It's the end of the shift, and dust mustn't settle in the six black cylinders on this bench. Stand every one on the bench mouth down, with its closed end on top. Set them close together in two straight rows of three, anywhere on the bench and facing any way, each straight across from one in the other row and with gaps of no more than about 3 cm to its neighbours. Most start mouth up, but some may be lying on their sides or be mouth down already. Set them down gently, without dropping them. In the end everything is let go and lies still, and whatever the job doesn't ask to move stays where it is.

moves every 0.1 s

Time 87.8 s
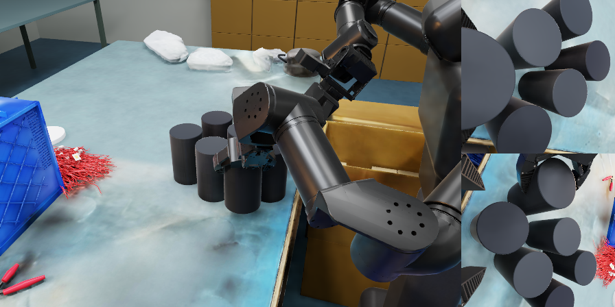C532 R534623464437578492488500599094e597562550 L506635446492579561599500512088e552594343

L501513509
L501513508e498500504
L501514506e499500502
L501514504
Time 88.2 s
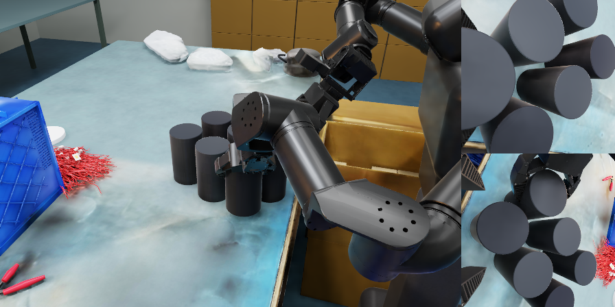C532 R534623464437578492488500599094e597562550 L507640449493579561599500512088e551595345

L499512502
L500511502
L501508502
L501507501
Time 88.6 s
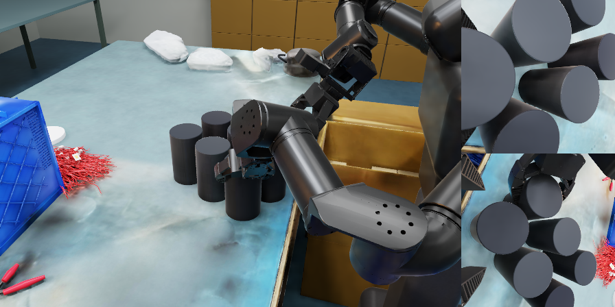C532 R534623464437578492488500599094e597562550 L507644450493579561599500512088e551596345

L500504501500500500514
L500502501500500500508
L500500500499500500506
L501498499
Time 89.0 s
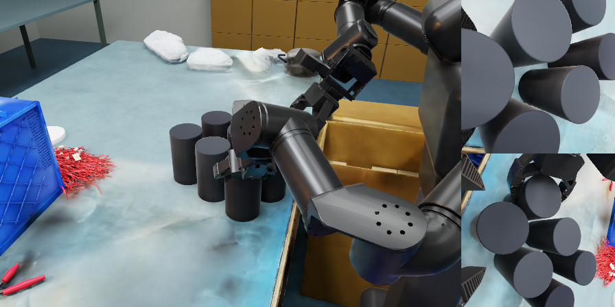C532 R534623464437578492488500599094e597562550 L507644450492579561599500512094e551596345

L501494497
L502492496
L500489494
L501488493
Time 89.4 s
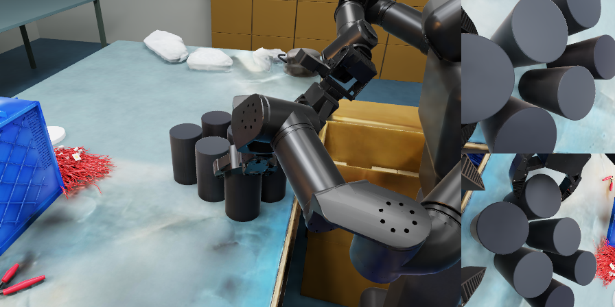C532 R534623464437578492488500599094e597562550 L507640448493579561599500512094e551595344

L501487493
L501487494
L501488494
L501488493
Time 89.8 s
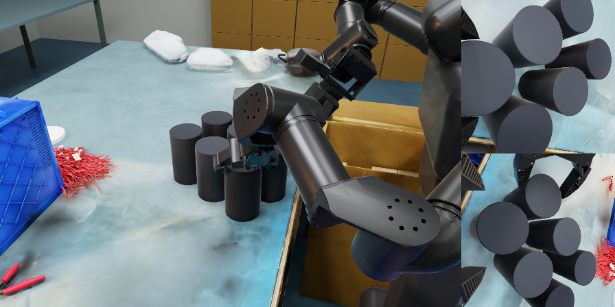C532 R534623464437578492488500599094e597562550 L507635446493579561599500512094e552592342

L501488493
L501487493e502488493
L501487493e502487493
L499487493
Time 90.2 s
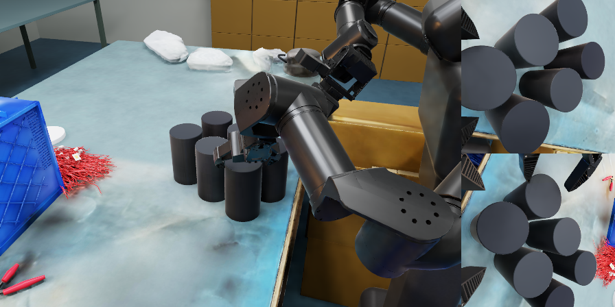C532 R534623464437578492488500599094e597562550 L507629443493579561599500512094e552588340

L501488493
L502489493
L501490496
L501492498
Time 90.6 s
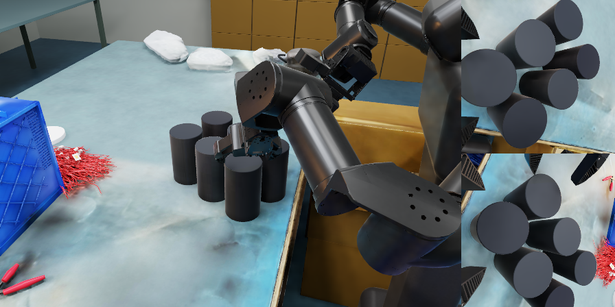C532 R534623464437578492488500599094e597562550 L508624441492579561599500512094e552586339

L501497499
hold
Le501496498
Le501496498
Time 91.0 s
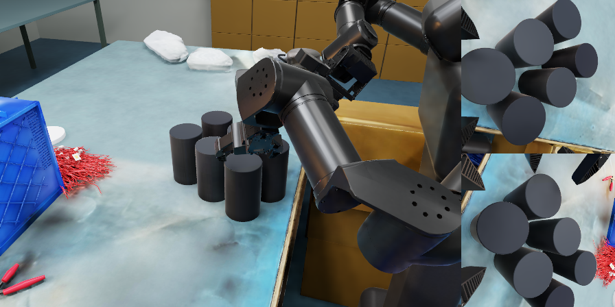C532 R534623464437578492488500599094e597562550 L508624442493579561599500512094e552585339

L499501499
hold
hold
hold
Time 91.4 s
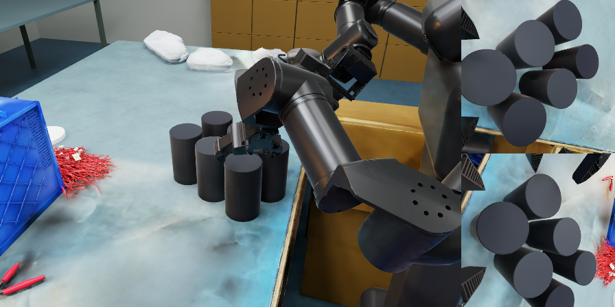C532 R534623464437578492488500599094e597562550 L508624441492579561599500512094e552584339

hold
hold
hold
hold
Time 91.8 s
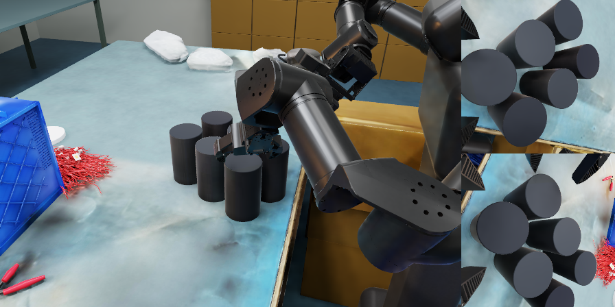C532 R534623464437578492488500599094e597562550 L508624441493579560599500512094e552584339

hold
hold
hold
hold
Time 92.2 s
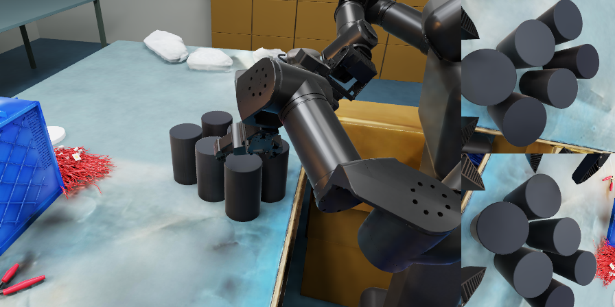C532 R534623464437578492488500599094e597562550 L508624441493579560599500512094e552584339

hold
hold
hold
hold
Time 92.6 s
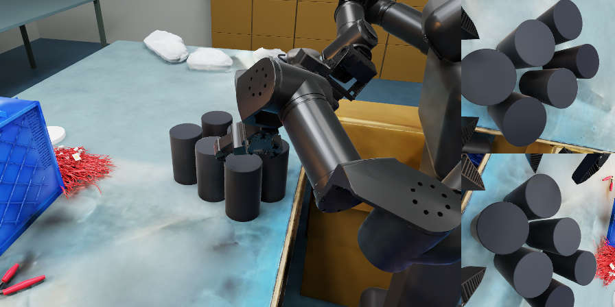C532 R534623464437578492488500599094e597562550 L508624441493579560599500512094e552584339

hold
hold
hold
hold
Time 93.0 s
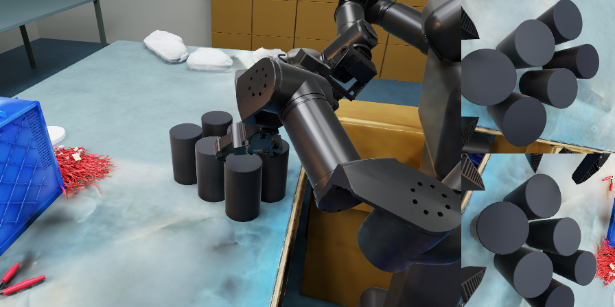C532 R534623464437578492488500599094e597562550 L508624441493579560599500512094e552584339

done
